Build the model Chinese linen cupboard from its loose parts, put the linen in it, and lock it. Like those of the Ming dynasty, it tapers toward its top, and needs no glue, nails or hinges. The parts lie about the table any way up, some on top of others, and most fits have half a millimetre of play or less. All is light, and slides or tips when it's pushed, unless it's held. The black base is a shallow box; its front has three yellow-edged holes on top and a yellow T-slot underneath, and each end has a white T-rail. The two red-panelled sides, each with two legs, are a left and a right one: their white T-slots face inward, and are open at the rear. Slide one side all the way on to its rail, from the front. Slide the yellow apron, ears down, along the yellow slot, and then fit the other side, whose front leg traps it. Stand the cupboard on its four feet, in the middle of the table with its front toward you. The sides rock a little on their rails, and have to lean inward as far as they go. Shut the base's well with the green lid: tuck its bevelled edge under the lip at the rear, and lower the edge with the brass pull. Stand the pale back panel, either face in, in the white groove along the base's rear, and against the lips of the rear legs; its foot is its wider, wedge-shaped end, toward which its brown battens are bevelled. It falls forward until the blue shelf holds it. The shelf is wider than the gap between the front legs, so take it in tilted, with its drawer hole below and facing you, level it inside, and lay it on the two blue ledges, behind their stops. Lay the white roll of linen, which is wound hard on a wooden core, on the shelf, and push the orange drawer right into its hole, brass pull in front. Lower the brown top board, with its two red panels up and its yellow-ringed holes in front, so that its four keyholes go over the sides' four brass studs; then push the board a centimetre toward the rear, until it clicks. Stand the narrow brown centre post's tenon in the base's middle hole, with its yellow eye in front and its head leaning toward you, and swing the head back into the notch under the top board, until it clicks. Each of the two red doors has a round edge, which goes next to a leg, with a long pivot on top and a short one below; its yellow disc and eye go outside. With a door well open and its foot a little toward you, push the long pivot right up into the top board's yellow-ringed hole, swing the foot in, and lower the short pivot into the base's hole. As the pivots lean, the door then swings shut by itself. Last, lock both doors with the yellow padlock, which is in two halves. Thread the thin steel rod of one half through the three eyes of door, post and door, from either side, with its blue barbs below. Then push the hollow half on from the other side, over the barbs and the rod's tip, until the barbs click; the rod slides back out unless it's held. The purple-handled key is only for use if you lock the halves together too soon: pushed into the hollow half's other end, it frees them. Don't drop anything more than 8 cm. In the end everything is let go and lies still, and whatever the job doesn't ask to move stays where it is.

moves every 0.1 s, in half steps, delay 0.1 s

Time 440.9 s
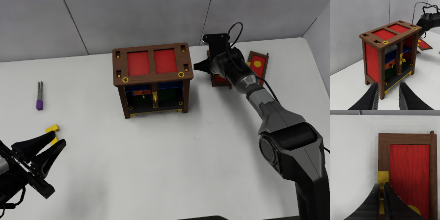C568 R540683365497587550600499507004 L446616282557531576580500440021

R492416477500496502498
R488406449499490506498
R485406422497486510498
R481422412495486510498
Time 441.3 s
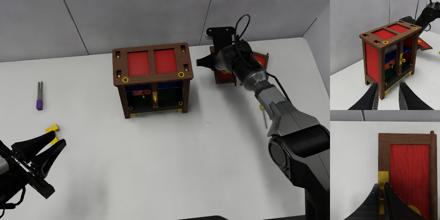C568 R540673362496587549600500508004 L446616282557531576580500440021

R479434416497488508498
R481444420497490506498
R485462444500492504498
R485468444497492506498
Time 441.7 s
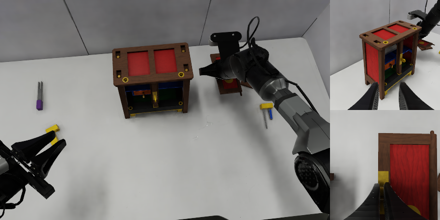C568 R539662348490589545599504514004 L446616282557531576580500440021

R486470435497492506498
R487468419496490506498
R487472441498492504498
R487476441498492504498
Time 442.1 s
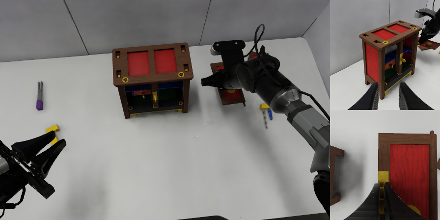C568 R538657336486590541598507517004 L446616282557531576580500440021

R488482431498490504498
R489484413496490504498
R489484437498492504498
R491486437498492504498
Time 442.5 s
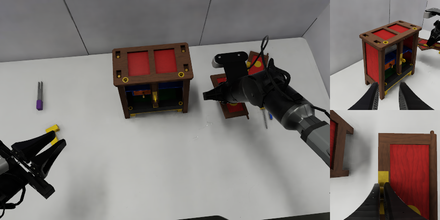C568 R538655325483591538597509521004 L446616282557531576580500440021

R492490431496490504498
R491492415494488503498
R491494437496490502498
R492496435496490502498
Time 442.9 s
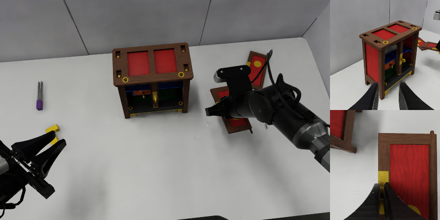C568 R537654314481592534596511524004 L446616282557531576580500440021

R492500425496490502498
R494504411494488501498
R494502435496490502498
R493502437496488502498
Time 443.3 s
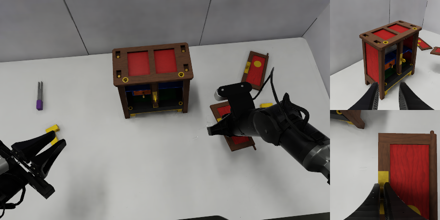C568 R537654301478593529595513529004 L446616282557531576580500440021

R492506429494486501498
R491510413492484501498
R494508433494488501498
R492510433494484499498
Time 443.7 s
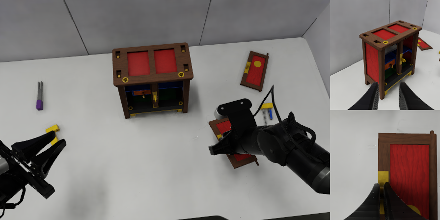C568 R537655290476594524593515535004 L446616282557531576580500440021

R490512427492480499498
R487516413490476499498
R492512431492482499498
R482514432492474499498
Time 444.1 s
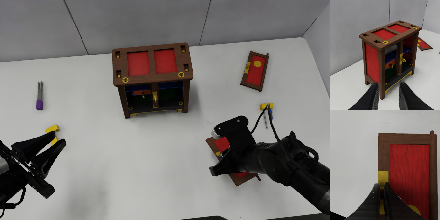C568 R535657279474595518589516543004 L446616282557531576580500440021

R472516429492466499498
R473514439494470499498
R460512454496466500498
R445508467498460500498
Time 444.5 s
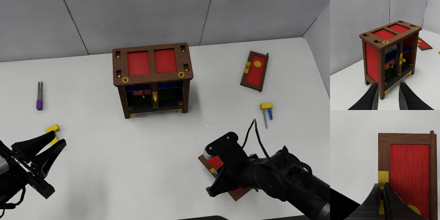C568 R531660270472595511581517556004 L446616282557531576580500440021

R425508484502456502498
R414508501506456503498
R427506506506466504498
R426506516508470505498
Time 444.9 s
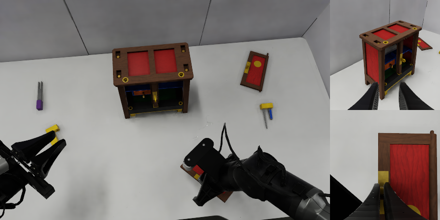C568 R520661267470595505567517573004 L446616282557531576580500440021

R422506521509472507498
R414506525511470507498
R409508526511470509498
R409512528513472509498
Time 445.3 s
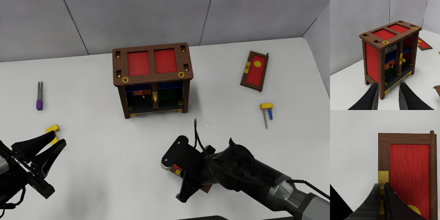C568 R508662271467594504554515583004 L446616282557531576580500440021

R409514528513474509498
R434510520509482507498
R434510520511482507498
R428514522511480509498
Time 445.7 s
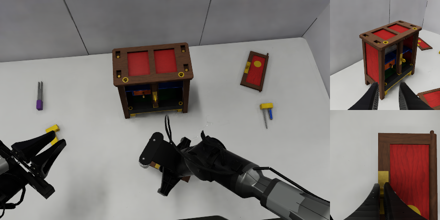C568 R496665275463593505542512590004 L446616282557531576580500440021

R415518527515478511498
R436514521511484509498
R436516521511484509498
R430520524513484509498
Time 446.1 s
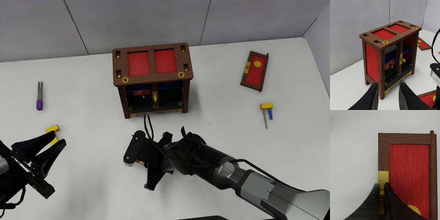C568 R486668280458591506532508594004 L446616282557531576580500440021

R424524526515482509498
R442516517511488507498
R453516512509490507498
R457518510509490507498
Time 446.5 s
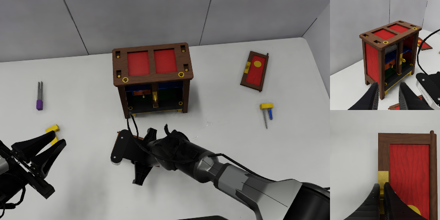C568 R477672283455589508525504597004 L446616282557531576580500440021

R457518510509490507498
R461516509509492507498
R469510505508494505498
R478510502504496504498
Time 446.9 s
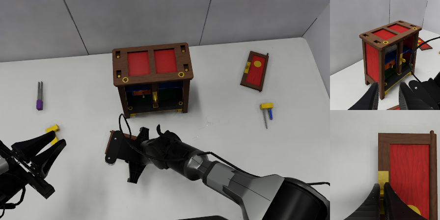C568 R471676285452587510520500598004 L446616282557531576580500440021

R486510501
R490512501
R490514501
R492514503
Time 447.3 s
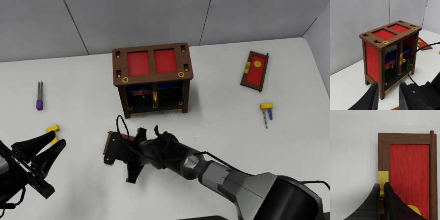C568 R470679285451587509519500598004 L446616282557531576580500440021

R492510501
R494506501
R494500499
R494498499
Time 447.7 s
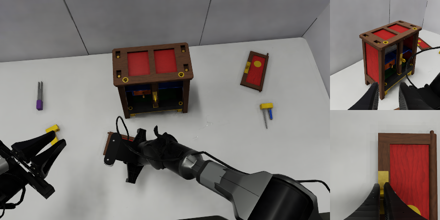C568 R470680286451587509519500598004 L446616282557531576580500440021

R494498499
R496498500
hold
hold
hold
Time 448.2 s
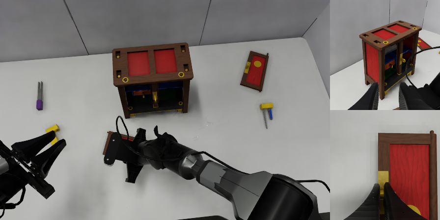C568 R469680286451586510519499598004 L446616282557531576580500440021

hold
R498506498502500500498
R498512498
R498512498
R500518496
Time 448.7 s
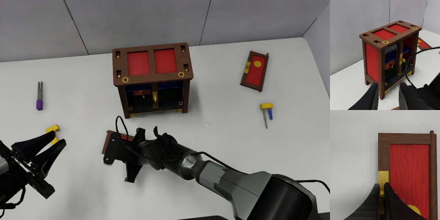C568 R469680286450586511519498598004 L446616282557531576580500440021

R502520496
R502518496
R502512496
R502508496
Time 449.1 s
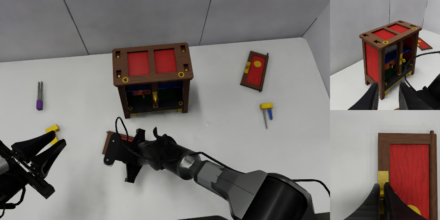C568 R469682286450586511519498598004 L446616282557531576580500440021

R502506496
R502504496
R502504496
R502504496
R502504496
R502502496
hold
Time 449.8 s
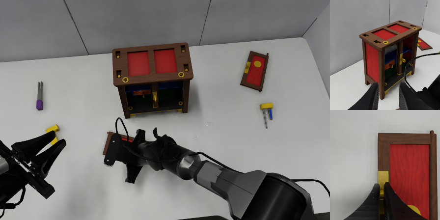C568 R469683286450586511519498598004 L446616282557531576580500440021

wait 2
R500500500500500500518
R500500500500500500518
R500500500500500500513
hold
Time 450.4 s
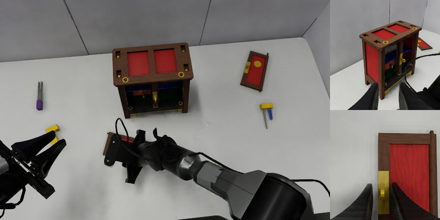C568 R469683286450586511519498598019 L446616282557531576580500440021

hold
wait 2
R512478501
R526458500498502500500
R537440495
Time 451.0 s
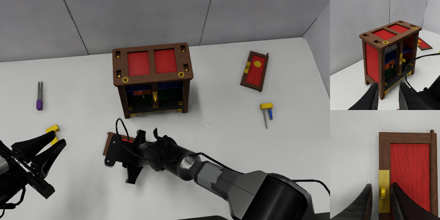C568 R469682285450586511519499598020 L446616282557531576580500440021

R543430494
R560422501492514503500
R574414508486524505500
R588418524481536506500
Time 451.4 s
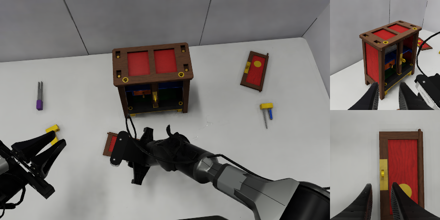C568 R476671284449585511522501598020 L446616282557531576580500440021

R595424534479542506500
R591444540482542504500
R585458541482540502500
R571472536486532501500
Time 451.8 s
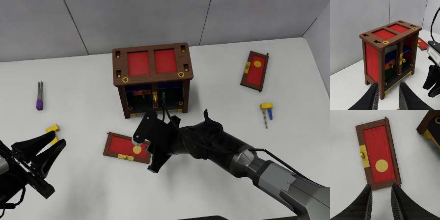C568 R490659290449585515543510590020 L446616282557531576580500440021

R571478538486532499500
R575482543488532497500
R569484540488530497500
R570486546490532495500
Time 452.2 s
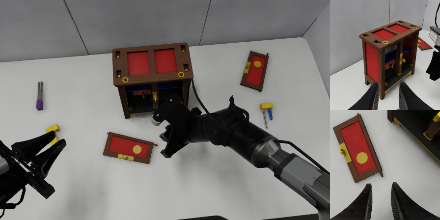C568 R500655297451585518559517579020 L446616282557531576580500440021

R574486551492532495500
R570486550492532495500
R572488552494532496500
R572490554495532494500
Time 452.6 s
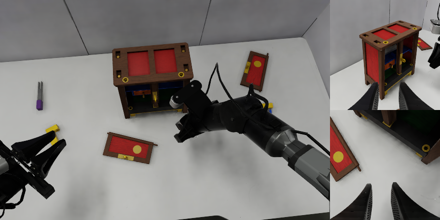C568 R510655303456587521571520568020 L446616282557531576580500440021

R572492554495532494500
R573496556495532492500
R575504557493534491500
R573508556493532491500
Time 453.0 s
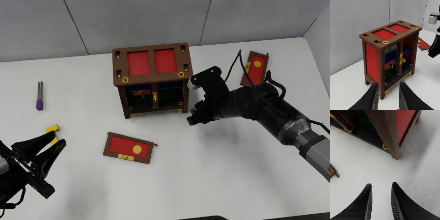C568 R522653313463589526583519552020 L446616282557531576580500440021

R575512559493532489500
R575512559495532490500
R575514559495532490500
R575516561497534490500
